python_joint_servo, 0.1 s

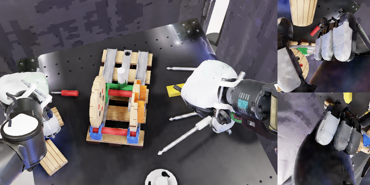R joints -20 -55 45 -56 -32 -9, 403 -147 75, -22 21 -95, -93 -34 15, 11, tips 33 87 68, 33 51 74, 25 75 6, 39 75 -6, 52 74 -22. L joints 27 -71 72 76 41 -25, 529 187 42, 6 -25 -97, 97 22 0, 60, tips 21 -110 72, 20 -26 75, 23 -72 9, 39 -70 -3, 56 -67 -12. Camera 171 74 698, 47 -14 -87, -29 -96 0
right.servo_j([-0.351, -0.964, 0.780, -0.981, -0.554, -0.165])
right.gripper.move(0.011)
right.move_thumb(0.033, 0.087, 0.068)
right.move_index(0.033, 0.051, 0.074)
right.move_middle(0.025, 0.075, 0.006)
right.move_ring(0.039, 0.075, -0.006)
right.move_little(0.052, 0.074, -0.022)
left.servo_j([0.468, -1.232, 1.265, 1.326, 0.711, -0.440])
left.gripper.move(0.060)
left.move_thumb(0.021, -0.110, 0.072)
left.move_index(0.020, -0.026, 0.075)
left.move_middle(0.023, -0.072, 0.009)
left.move_ring(0.039, -0.070, -0.003)
left.move_little(0.056, -0.067, -0.012)

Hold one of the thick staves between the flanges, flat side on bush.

right.servo_j([-0.262, -1.001, 0.807, -0.873, -0.749, -0.148])
right.gripper.move(0.000)
right.move_thumb(0.033, 0.088, 0.068)
left.gripper.move(0.066)
left.move_thumb(0.022, -0.110, 0.072)
left.move_index(0.020, -0.027, 0.075)
